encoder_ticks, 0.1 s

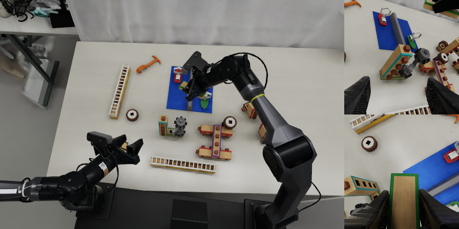R joints 29 114 -105 24 64 -39, 383 9 230, 15 50 -85, 89 -45 -11, 31. L joints -81 30 -14 62 50 -109, 171 176 217, 76 -44 -48, -24 -87 42, 62. Camera -38 35 950, 39 3 -92, 11 -99 2
2384,3348,858,2325,2778,1607,31,1125,2392,1886,2751,2616,805,62

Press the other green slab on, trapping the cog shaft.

2406,3313,884,2383,2780,1516,0,1125,2392,1886,2751,2616,805,63
